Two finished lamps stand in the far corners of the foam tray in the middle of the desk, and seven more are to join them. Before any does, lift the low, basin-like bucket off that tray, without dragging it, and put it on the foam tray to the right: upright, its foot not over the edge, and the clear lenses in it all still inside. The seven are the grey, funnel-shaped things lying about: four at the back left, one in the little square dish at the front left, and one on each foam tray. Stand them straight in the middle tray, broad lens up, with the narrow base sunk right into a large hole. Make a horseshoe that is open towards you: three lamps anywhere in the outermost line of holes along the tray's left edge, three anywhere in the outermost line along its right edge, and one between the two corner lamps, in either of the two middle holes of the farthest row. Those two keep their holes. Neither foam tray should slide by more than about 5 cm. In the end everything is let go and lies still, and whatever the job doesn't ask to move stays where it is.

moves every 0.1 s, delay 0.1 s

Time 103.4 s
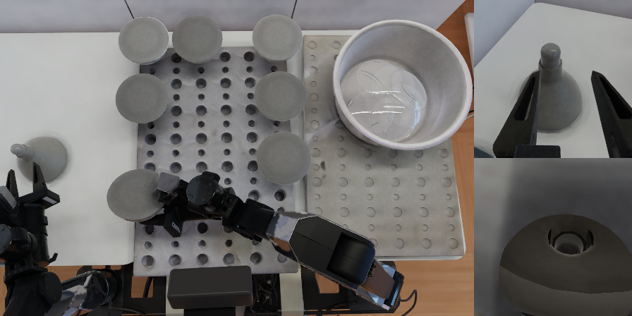C578 R451694260405529487501544590031 L391684284466523591593499536047

R498513491502497497490 L493506501498499501500
R499512494502498498490 L497503499
R499513495502498498490 L498502499
R499513495501498497490 L499502499
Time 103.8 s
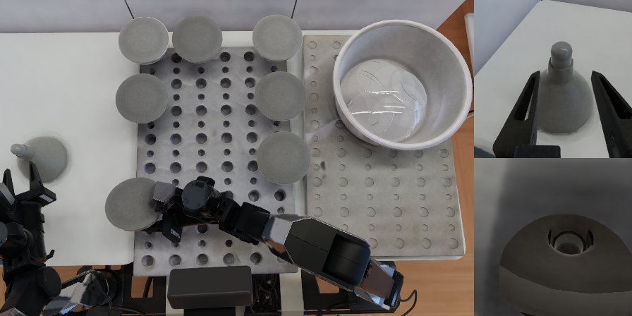C578 R450697257407532484498540592031 L389685285464524590593501536047

R499513495501498497490 L499502499
R500512495501498497490 L499502499
R500511495501498498490
R500509497
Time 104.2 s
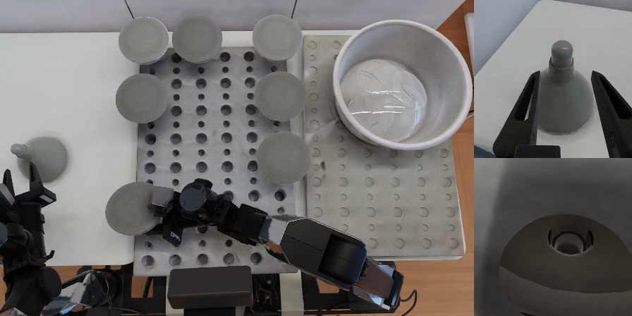C578 R450700255408534483497538593031 L389685284464524590593502537047

R500507498
R500505499
R501504499
R501504499
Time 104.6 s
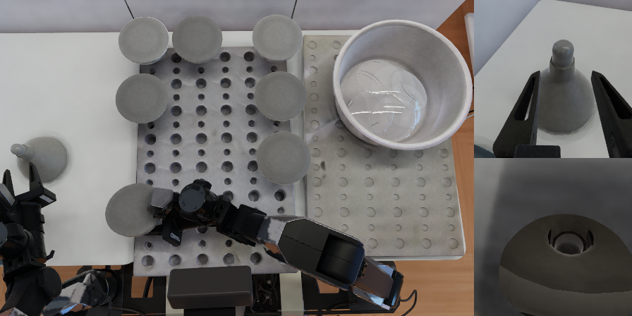C578 R450701255408535482496537593031 L388686284464524590593502537047

R501504500
R500503500
hold
hold
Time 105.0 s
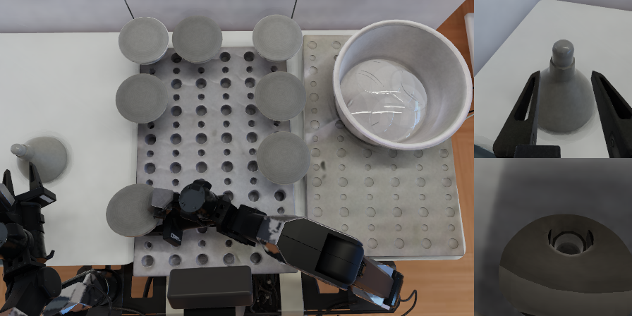C578 R450702254408535482496538593031 L388686284464524590593502537047

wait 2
R500502499 L495504514499500500500
R500505498500500501490 L491507525
R500505498 L492510524497500499500
R500506499 L494506519
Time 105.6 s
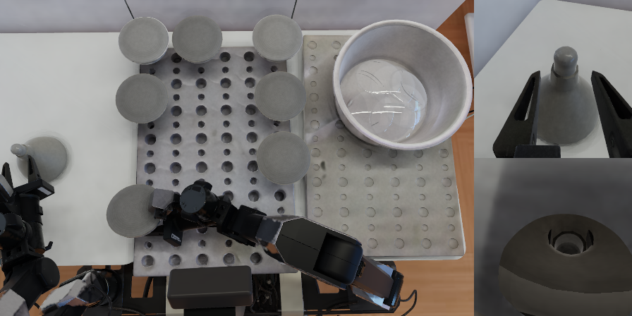C578 R450703254408534482496537593031 L386688289464526589593502537047

R500506501 L496502517
R500506503 L496502515
R500505505 L498503512
R500505505 L499501508
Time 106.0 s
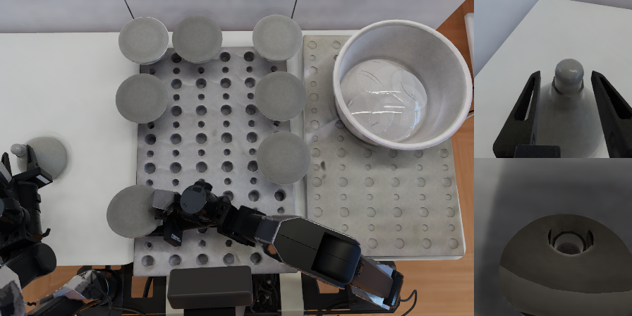C578 R450703254407533482495537593031 L384690295464527589593502537047

R500506507 L500499507
R500505506502500500490 L500499504
R500505504504499500490 L501498503
R500505502509498501490 L501498502501500500460
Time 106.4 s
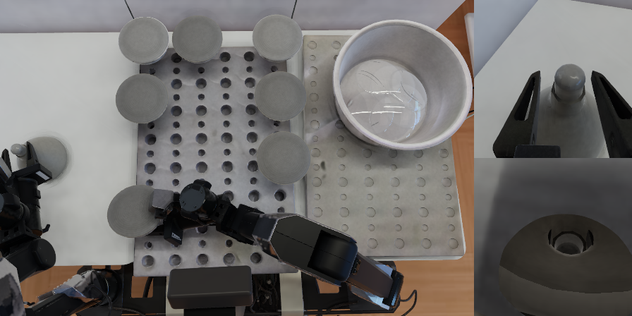C578 R449705254408534480493536593031 L383690296464527589593502537047

R500505501512497502490 L501498502501500500460
R500506499515496502490 L501498501501501500467
R500507498516496502490 L501499501500501500477
R499508497516496502490 L501499501500500499477
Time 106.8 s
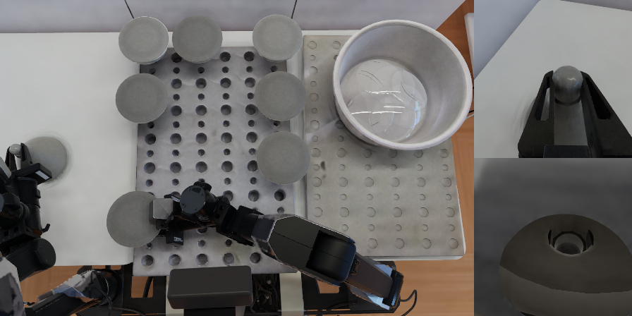C578 R449705253408533481486517597031 L383690297464526589593502537023

R499508496515496501490 L500498501501500500477
R500505498508498500490
R500503499
hold
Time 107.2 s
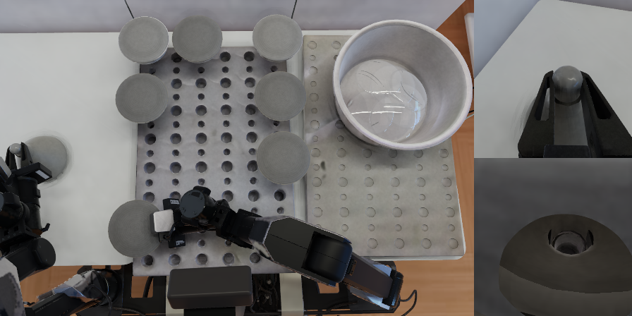C578 R449708252408535482481501598031 L383690297464526589593502537023

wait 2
R500500501500500500527
R500500501500500500527
R500500501500500500522
R500501500500500500505
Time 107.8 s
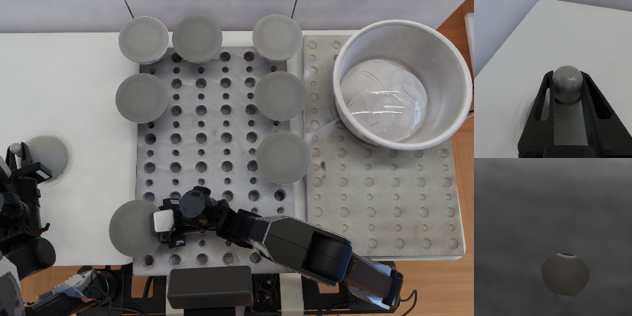C578 R449708252408534482481501598054 L383690297464526589593502537024

hold
hold
hold
R512496502
R523492504
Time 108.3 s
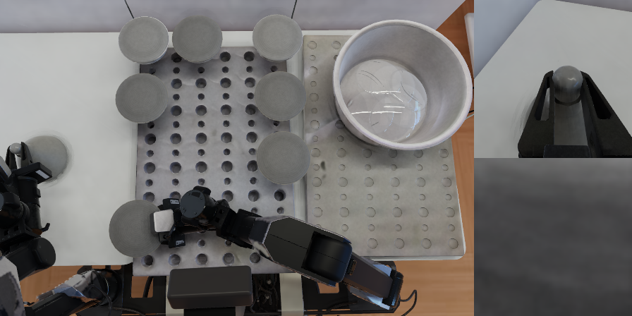C578 R449708252408534482481501598056 L383690297464526590593502537024

R532486507503499500500
R535481511506498501500
R528480514511495502493
R521481516515493503493
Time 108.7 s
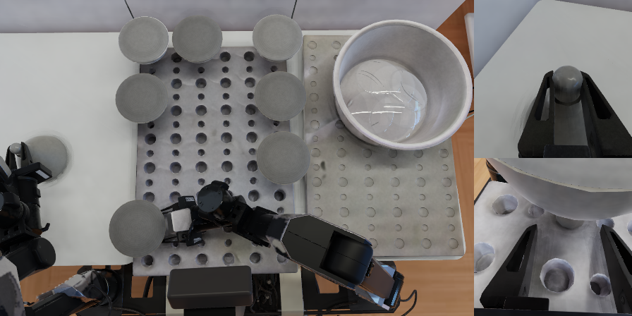C578 R460705254409536480476495597055 L383690297464526590593502537024

R514483516516492503500
R510485516517492503500
R508485516517492503500 L501486500499500499490
R508486515517492503500 L503471500
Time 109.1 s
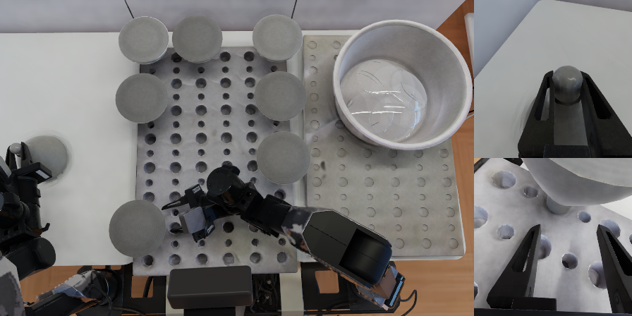C578 R465701258411538476464471589050 L383690297464527589593502537024

R508485515517491504500 L516465500501501492490
R508485515516491504500 L529469501502502485490
R509485517516492505500 L538482501499504482490
R510484517516492505500 L540488501499504481490
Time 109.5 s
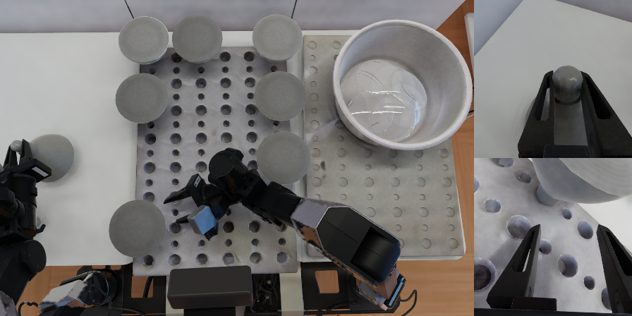C578 R467697263412539472455449573050 L390682297470535589592488536024

R513484518516492505500 L541492500498504481490
R514483518516492506500 L541494499498504481490
R516482519516492506500 L541494499497504481490
R517482519516493506500 L541495498497504482490
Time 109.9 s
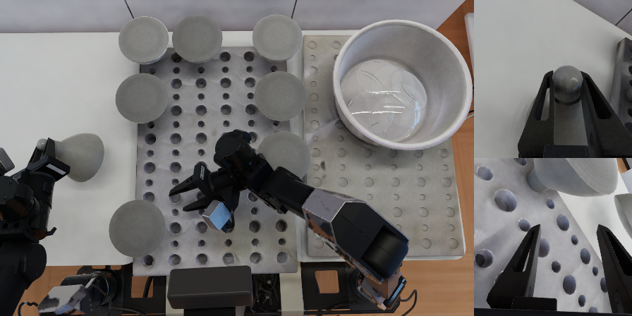C578 R472692268413538468451430552050 L405680297483544588586463535024

R518482520516493507500 L541496498497504482490
R519482520516493507500 L542497497496504482490
R520483521516493507500 L541498497495504482490
R520483520516494507500 L541497497495505482490
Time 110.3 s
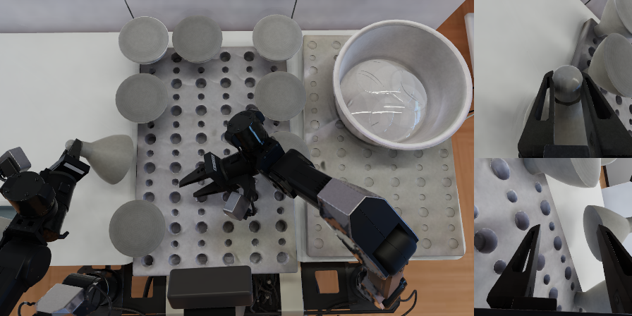C578 R478686274414537466453416527050 L421679296499550587574442534024

R520483520516494507500 L541499495495505482490
R519483519516494507500 L541499494494505482490
R517484519516494508500 L541499491493506483490
R516487518515494508500 L540498490493506483490
